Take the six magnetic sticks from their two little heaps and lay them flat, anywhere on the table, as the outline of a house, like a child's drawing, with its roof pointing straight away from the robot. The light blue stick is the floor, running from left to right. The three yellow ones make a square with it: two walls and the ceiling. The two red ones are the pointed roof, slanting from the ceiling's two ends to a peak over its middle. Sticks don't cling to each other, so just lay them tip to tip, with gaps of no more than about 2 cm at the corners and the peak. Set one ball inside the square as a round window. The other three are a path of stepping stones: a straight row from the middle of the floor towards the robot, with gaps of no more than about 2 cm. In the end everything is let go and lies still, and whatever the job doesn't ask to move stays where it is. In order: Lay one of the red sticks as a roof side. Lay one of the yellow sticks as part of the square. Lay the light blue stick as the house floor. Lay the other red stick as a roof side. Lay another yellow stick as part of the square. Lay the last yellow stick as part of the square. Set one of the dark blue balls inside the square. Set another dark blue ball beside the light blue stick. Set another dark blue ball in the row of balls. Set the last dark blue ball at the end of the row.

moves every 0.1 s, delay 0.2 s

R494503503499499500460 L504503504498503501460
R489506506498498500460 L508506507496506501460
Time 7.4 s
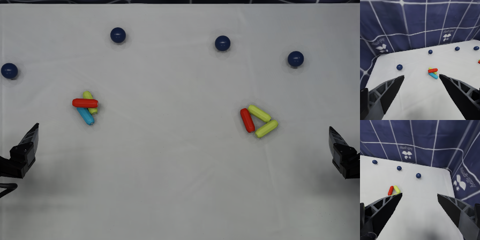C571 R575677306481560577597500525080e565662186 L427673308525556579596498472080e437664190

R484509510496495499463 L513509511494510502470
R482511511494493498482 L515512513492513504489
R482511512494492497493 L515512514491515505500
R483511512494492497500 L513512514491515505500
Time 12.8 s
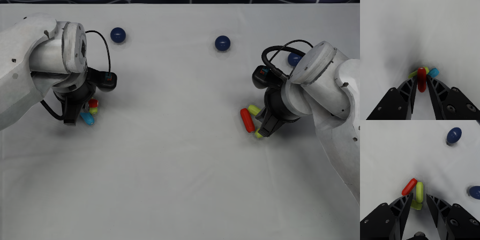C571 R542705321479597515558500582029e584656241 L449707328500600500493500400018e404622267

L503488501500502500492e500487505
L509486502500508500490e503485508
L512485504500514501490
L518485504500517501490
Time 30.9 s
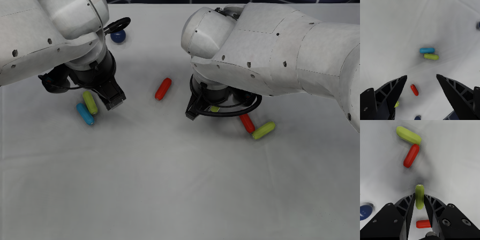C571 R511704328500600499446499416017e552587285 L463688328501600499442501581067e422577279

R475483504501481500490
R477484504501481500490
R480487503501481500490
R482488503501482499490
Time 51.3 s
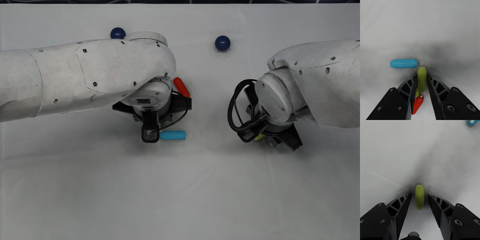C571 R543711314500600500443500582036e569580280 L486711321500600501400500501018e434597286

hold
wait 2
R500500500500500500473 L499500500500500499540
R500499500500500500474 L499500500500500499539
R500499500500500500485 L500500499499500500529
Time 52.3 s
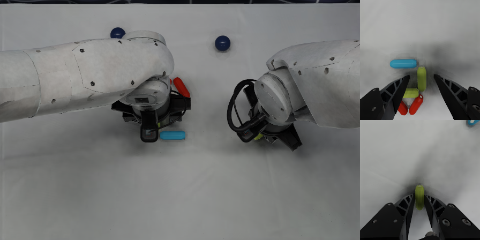C571 R543711314500600500443500582017e569580280 L485710321500600500400500501056e432597285

R483472504500489500490 L470473513503496500500
R477468506501486500490 L460469517504495500500
R476467506500485500490e495483494 L456467517504495500500
R475467506500484500490e496484494 L454467519504494500500e462488481
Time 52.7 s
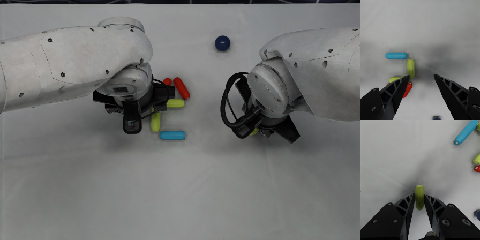C571 R538702315500600499435501576017e567574279 L476701324500600503400500497056e424591282

R476468507501485501490 L455468519504494500500e464492480
R476468506501485500490 L457468518504494500500
R475467506501485500490 L456467519504494500500
R475467507501485500490 L455467519504494500500
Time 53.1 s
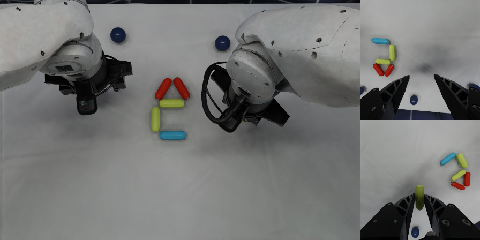C571 R528689317500600499419500559017e565567277 L458689331499600508401500489056e411585275

R476467508501486500490 L453468519504494501500
R477469507501485500490e495493497 L455469519504494501500e478499481
R478471507501484499490e496495498 L457470518504494501500e480502482
R482477506500489500490 L467476515503495500500
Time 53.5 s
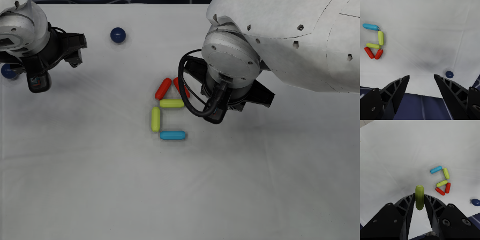C571 R517676318500600499408500540017e560562275 L439676337497599513402500481056e402581267

R486482505500494500490 L474481512503496500500
R493490502 L486489507
R497496501 L494495502
hold
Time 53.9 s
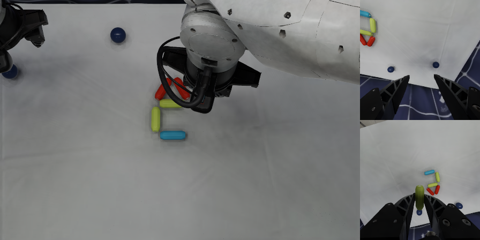C571 R511668320500600499404500527017e559561274 L427668342496599517403500475056e397582262

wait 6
R498509501500499500490 L494508502
R496519501500498500490 L488516505
R495529499500497500490 L481525505
R496533499500496500490 L479530505
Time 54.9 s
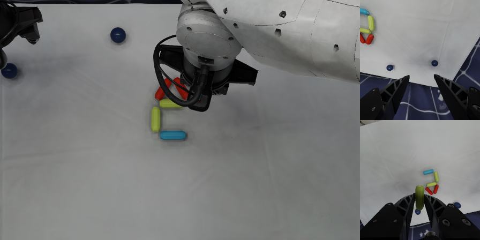C571 R509669321500600500403500526017e557561275 L425668343496598518403500475056e396582262

R496534499499495499490 L480531504
R496533499499495499490e497526513 L481531504
R496532498499495500490e499526512 L483529504
R496532497498496501490 L484528504
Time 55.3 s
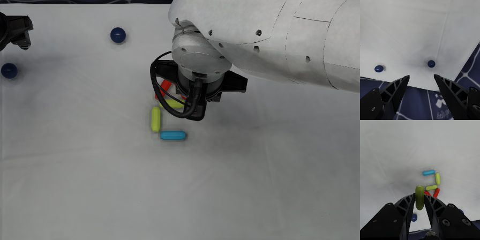C571 R507680322500600501402500520017e554568279 L417679346496598518403501475056e396587263

R497529498499496500490 L486527503
R497528498499496499490 L487526502
R497526498499495500490 L488525502
R497525498499495500490 L489524502
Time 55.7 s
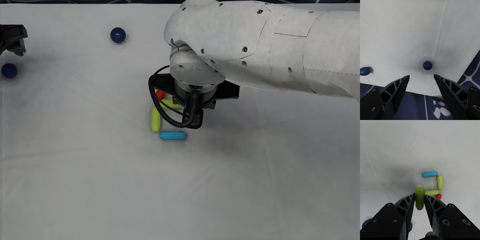C571 R505691322500600501401500513017e553576282 L412689348496598518403501475056e397592266

R499523498499496499490 L490523502
R499522498500495500490e499519505 L492522501
R499520498500495500490e501518504 L494520500
R498518497499496500490 L495518500
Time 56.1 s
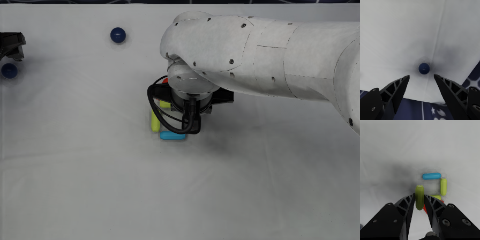C571 R504700322500600501400500506017e550582284 L408698349496598517403501475056e399597268

R499512498 L497512500
R499510498 L498511500
R501511499 L499511500
R501510499499499500490 L499510499
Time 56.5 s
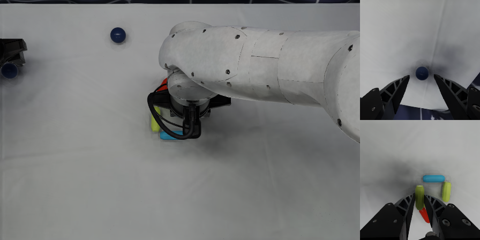C571 R504705322500600500400500502017e550587285 L406703349496598517403500475056e401600269

R501509499 L499508499
R501508499 L500507500
R501507498 L500507500
R501506499 L499506500
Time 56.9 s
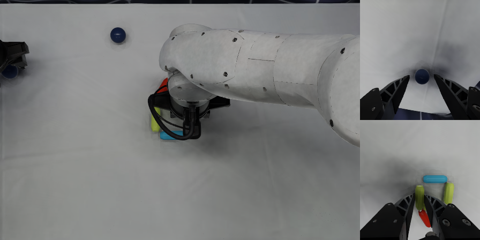C571 R503708322500600500400500501017e549589286 L406707349496598517403500475056e402602270

R501506500 L499506500
R501506499 L499507500
R501506499 L500506500
R501504499 L499504499
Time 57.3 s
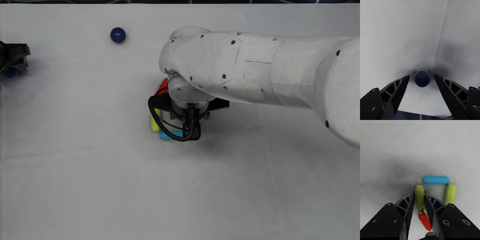C571 R503710322500600500400500501017e548590286 L406708349496598517403500475056e402603270

R502502499
R502502499
R501502499
R501502499
R501501499
hold
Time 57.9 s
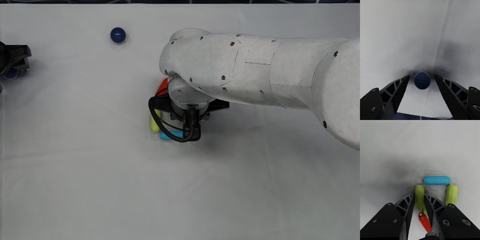C571 R504711322500600500400500501017e548591286 L406710349496598517403500475056e403603271

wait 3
R500500500500500500540 L500499501500501500468
R500500500500500500540 L500499501500501500468
R500500500500500500529 L500499500499500500481
R500500500500500500509 L500499500499500500491
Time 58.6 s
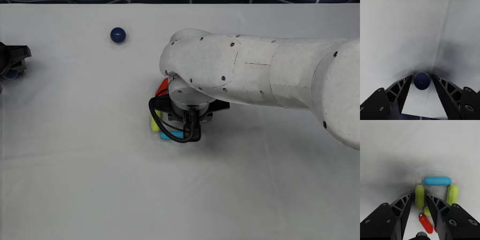C571 R504711322500600500400500501037e548591286 L406710349496598517403500475039e403603271

R503493501 L503492499500500500491
R506485503 L507485498500499500491
R514477509502500500500 L519478496499496499490
R521474514503500500500 L529474493499494499490
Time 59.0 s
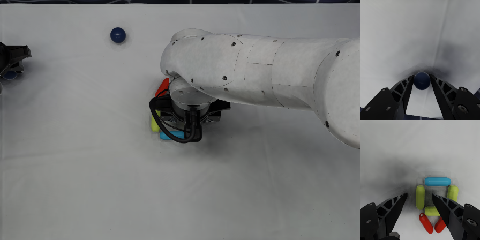C571 R504710321500600499400500500056e549590286 L407708348495599516403499475034e402602270

R528470518504500500500 L539470490498493498490
R532468520504501500500 L542468488497492498490
R534467520504501500500e531482489 L544467489498492498490
R535467521505501500500e532485488 L545468489498492498490
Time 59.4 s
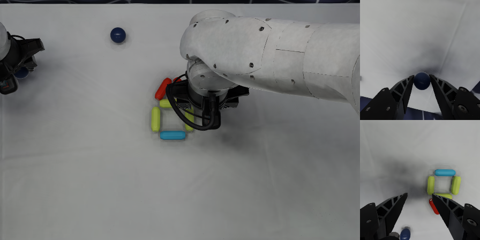C571 R513700326500600502400500500056e556583284 L418699344495599512407499464034e401596269

R534468520504501501500 L545468488498492498490
R534468520504501501500 L545468488498492498490e505493503
R534468520504501500500 L545468487498491498490e506495504
R534468519504501500500 L547470487498491497490
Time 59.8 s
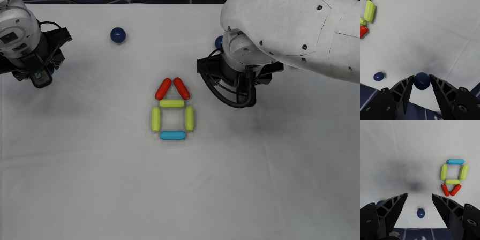C571 R527688334500600508400500500056e567576280 L435686339495600507413499451034e403590270

R535467521505501500500e524492486 L546470487498492497490
R536467522505501500500e524495486 L544469488498492498490
R533469520504501501500 L542470488498492498490
R530471519504501501500 L540472489498492497490
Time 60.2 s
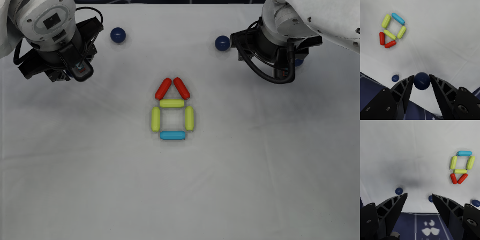C571 R540676341501599512400501499056e575572275 L453675333497600503421500438034e406587272

R524476516504501501500 L532477491499495498490
R520481513 L525482494500497499490
R511489507 L514490497
R504494504 L505495500e504492500
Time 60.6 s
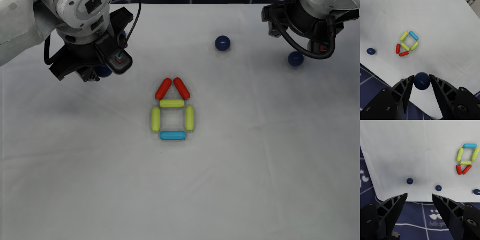C571 R551667347500599516400500500056e581571271 L467665329500600500428500430034e411584275

R500498501 L501498500e503493499
hold
hold
hold
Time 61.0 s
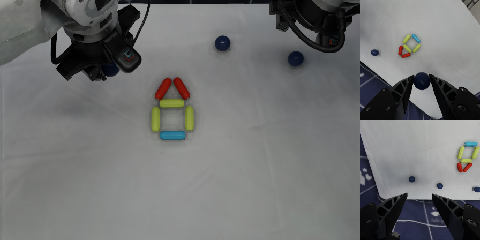C571 R553665349500599517400500500056e582571270 L469664328500600500429500429034e413581275

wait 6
R503508502 L506508498
R506516503 L513515495
R508526503 L517525492
R509531504 L519530491
R509532503 L519531490
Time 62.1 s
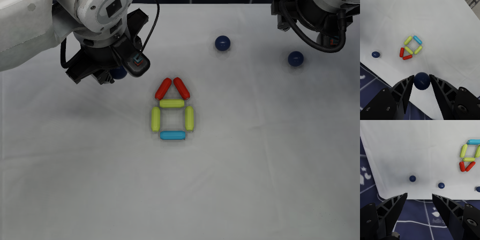C571 R554668350500598518400500500056e582573271 L473667328501600501429501430034e415582277

R508532502 L518530491
R507530502 L516529492
R506529502 L514529493
R505528502 L513527494
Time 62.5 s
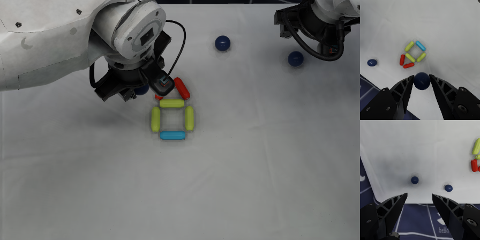C571 R558680352500598518400500500056e582579274 L481678325501600500429501430034e421587280

R505528501 L512526494
R504526501 L511525495
R504525501 L510525495
R503523501 L509523496
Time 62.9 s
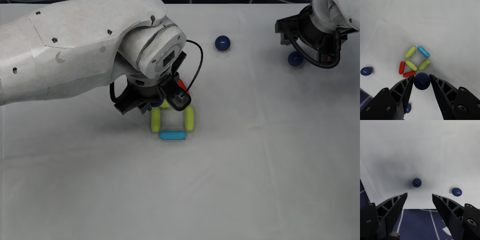C571 R560689354500598518400500500056e581586277 L487688323501600500428501430034e426593283

R503523500 L508522496
R502521500 L507521497
R502520499 L506520497
R501519499 L505518497
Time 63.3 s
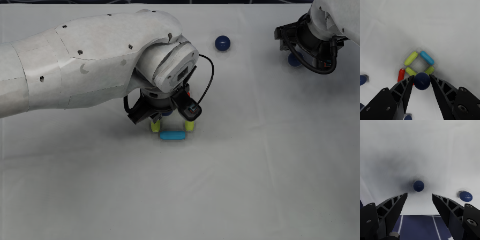C571 R562698355500598518400500501056e579591279 L492697321501600500428501430034e430598285

R501517499 L504516497
R500511498 L502511499
R500510498 L501510500
R500510499 L500510500
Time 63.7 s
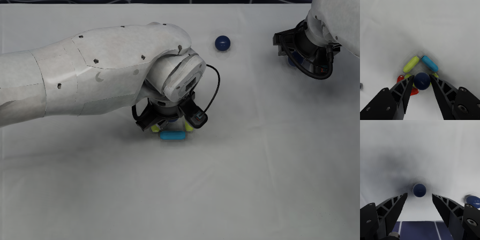C571 R562703355500598518400500501056e578595280 L494703320501600500428500430034e433602285

R500510499 L500509499e500511499
R500508499 L499508500e500510499
R500507499 L500507499
R500507498 L499506500
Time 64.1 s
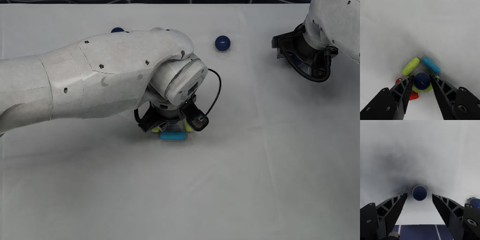C571 R562706355500598517400500501056e577597280 L494706320500600500428500430034e434604285

R500506498 L499506500
R500506499 L499506500
R500507499 L499506500
R500506499 L499505500
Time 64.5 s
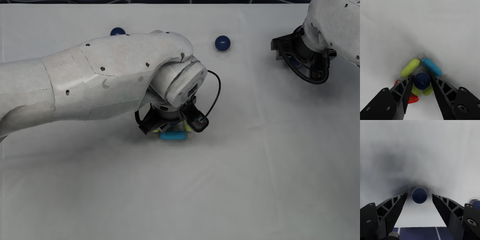C571 R562708355500598517400499501056e577598280 L495708320501600500429500430034e434606285

R500504499 L499503500
R501502499 L499502500
R500502498 L499502500
R500502498
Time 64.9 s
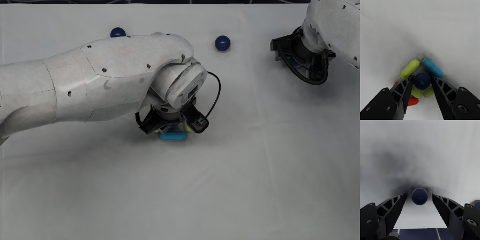C571 R562709355500598518400500501056e576599281 L495709320500600500429500430034e434607285

R500502498
R500502499
hold
hold
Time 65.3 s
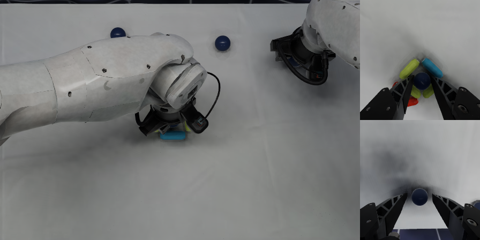C571 R562709355500598517400500500056e576599281 L494710320500600500429500430034e434607285

hold
hold
R500500500500500500468 L500499500500500500514
R500500500500500500468 L500499500500500500508
R500499500500500500481 L500499500500500500505
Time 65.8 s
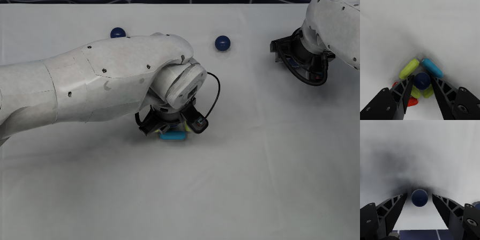C571 R562710355500599517400500500050e576599281 L494710320500600500429500430035e434607285

R500499500500500500491
R497492498500500500491 L498492503500501500500
R494484496500500500491 L497484506501502501500
R484476490499501500490 L492477516503507502500
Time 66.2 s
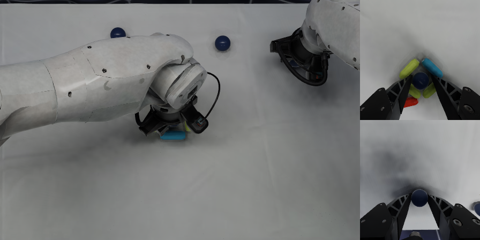C571 R562709355500599517400500500034e576599280 L494709320500600500429500430043e434606285

R475471485498501500490 L489473523505512503500
R465467480497499501490 L483470530506514504500
R462464478497499501490 L482468532507515504500
R460464477498500501490 L481467535508515504500
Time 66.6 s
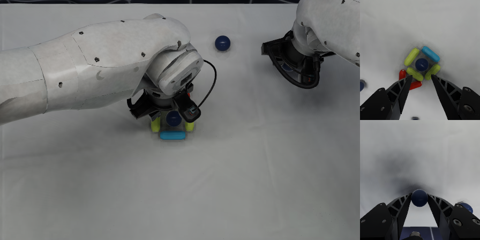C571 R555701348501599513400501501034e578591279 L491701326497600504420500440043e433600285

R459464477498500501490 L480467535508515504500
R459464476497499501490 L480468535508515504500e488488496
R459464476497498500490e496480495 L480468536508515503500e486491495
R459465476497499500490e495483496 L482468534507515501500
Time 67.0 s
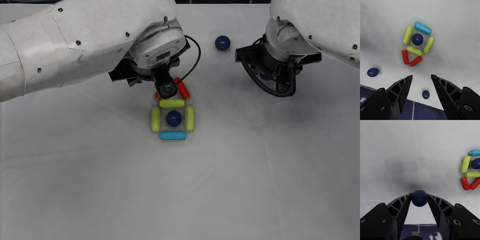C571 R540689337500600508400500502034e577581277 L483688340493599516408500461043e430592284

R458467474497499501490 L482467535508515501500
R462469476497499501490 L482469534509514501500
R463470478498499500490 L482472531508514501500
R471476483499499500490 L485477525506510500500
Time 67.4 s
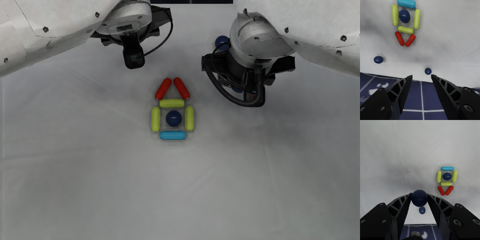C571 R524676326500600502400500502034e574573276 L475676353495596528401500483043e425588282

R476481486 L488482520504506500500
R488489493 L494490510502503500500
R495495498e501502501 L497496504
Re503504501
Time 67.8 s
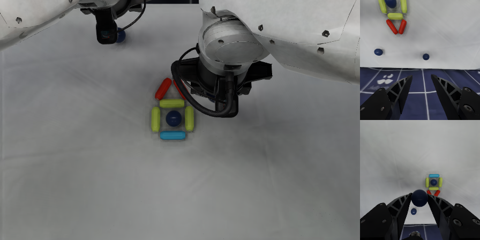C571 R514668319500600500400500501034e570568275 L470668362499594535400500497043e422585281

hold
hold
hold
hold
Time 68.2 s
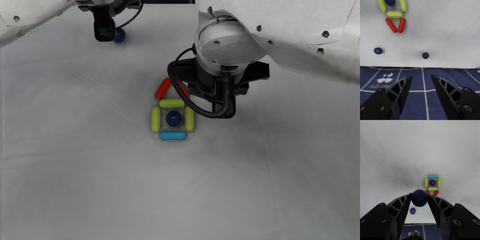C571 R513667318500600501400500501034e571568275 L470667363499593536400500497043e422585280

R494507496 L498508503500500500514
R489516491 L496517505500500500514
R484525486 L495528506500501500508
R482529485 L495532506
R483530485 L495532506
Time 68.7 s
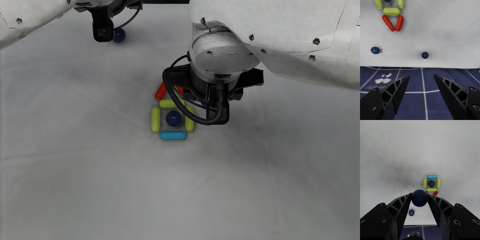C571 R511671317500600502400500502034e569570276 L469671364500593536400501498055e422587281

R484530486498499499490 L496530506
R486529487e490522511 L496529505
R487528489e492523510 L496529504500501501500
R488527488 L496527504e504521502
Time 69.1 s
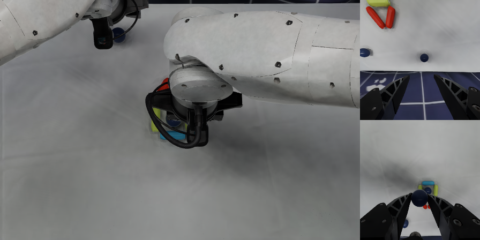C571 R504682312500600501400500501034e564575280 L467683367500593537400501499055e424593283

R488526489 L497526504e504521501
R489524491 L499524502
R491523492 L500522502500501499500
R492522493 L499521502
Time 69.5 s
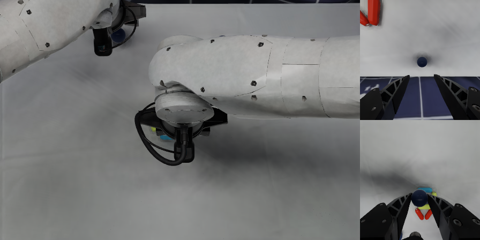C571 R499692308500600500400500501034e560582283 L465693369500593537400500500055e426600284

R493521494 L497521501
R494520494e495518504 L499519500
R495518495e497517503 L500517500
R496511496 L500511500
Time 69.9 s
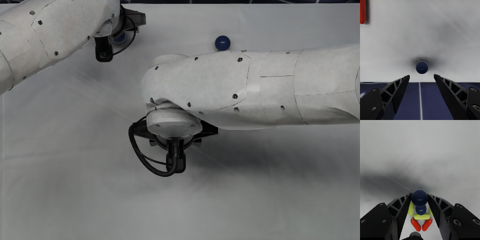C571 R496700306500600500400500501034e556588285 L465700370501593537400501501055e428605284

R497509498 L500509500
R498509500 L500509500
R498509499 L501510499
R500508499 L501508499
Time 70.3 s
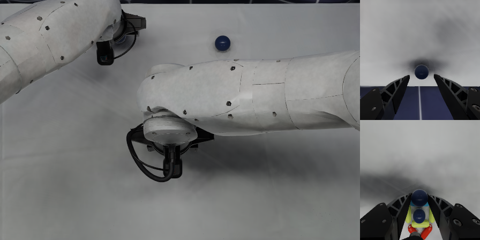C571 R495705305500600500400500501034e555592286 L464704371501593537400501501055e430608284

R500507499 L501507499
R501507500 L500506499
R500506501 L500506499
R500506500 L501506500
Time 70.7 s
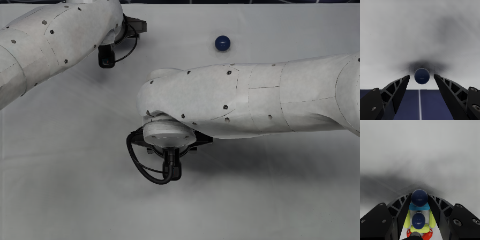C571 R495707304500600500400500501034e554594286 L464707371501593537400500501055e431609284

R500506500 L501506500
R501505500 L501505499
R501502501 L500503499
R500501501 L501502499
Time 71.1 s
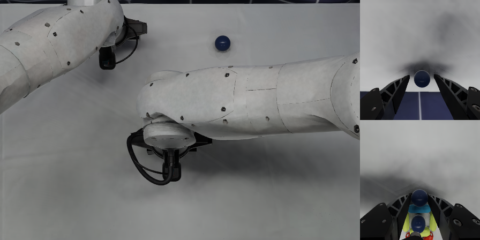C571 R495709304500600500400500501034e554595286 L464709371501593537400500501055e432610284

hold
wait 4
R500500500500500500523 L500500500500501500469
R500500500500500500523 L500500500500501500469
R500500500500500500516 L499500500500500500481
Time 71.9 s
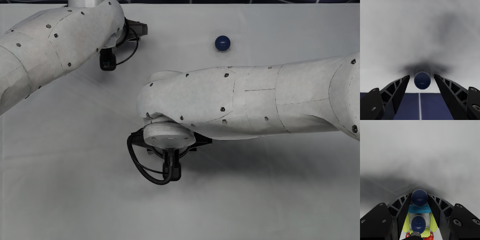C571 R495710304500600500400500501037e554595286 L465709370501593537400501501050e432611284

L500499500500500500491
R500492500 L501492497500500500491
R500484500 L503484493499500500491
R506476507501499501500 L508475483497500500490
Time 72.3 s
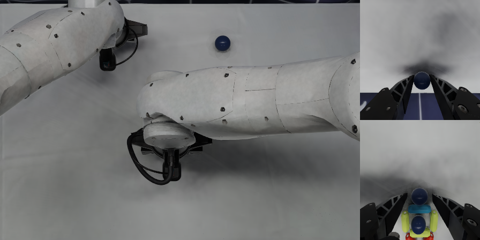C571 R495709304501600500400501501056e554595286 L465709370501593537400500501034e431610284

R512472515 L512471473495500500490
R521468527504497500500 L516468464494501499490
R526465534507495500500 L518465460493501499490
R530465538508495500500e530483489 L519464459492501500490
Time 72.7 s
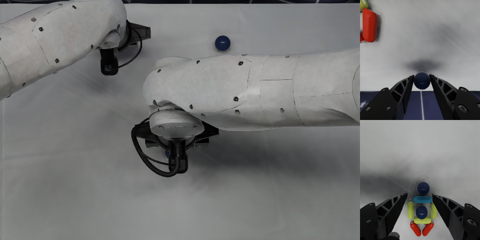C571 R498701307500600500400500498056e558589285 L467701361499595531400499500034e426603283

R532465538508495501500e531487488 L519465459492501500490e486485494
R532466538508495502500 L518466459493501500490e486488494
R532466538508495501500 L518467458493501499490
R533467539508495501500 L518466459493501499490
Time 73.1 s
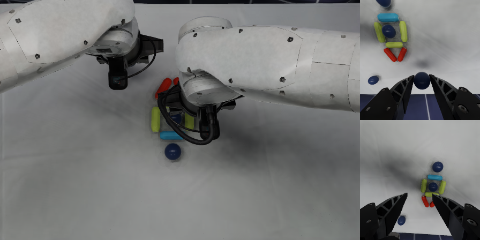C571 R509688322499599510401500489056e569583281 L474688343499598519400499500034e420595281

R533466540508495501500 L517467460493501499490
R532468537507496501500 L516469462493501500490
R530470535507496502500e522502488 L515471464493501500490
R524476528506497502500e518504491 L512476472496501500490
